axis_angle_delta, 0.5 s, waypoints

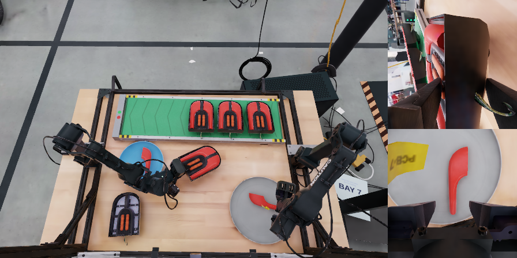R -198 -315 87, 11 -3 -99, 96 -24 11, 60. L -54 40 83, 43 -78 -45, -22 39 -89, 40. Camera -299 3 1034, 41 1 -91, 1 -100 0

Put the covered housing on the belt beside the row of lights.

right position: 0.0 0.0 0.0; rotation: -0.62 -0.64 -0.45 0.1; gripper: 6.0
left position: 0.0 0.0 6.3; rotation: -0.92 -0.37 0.08 2.7; gripper: 0.0
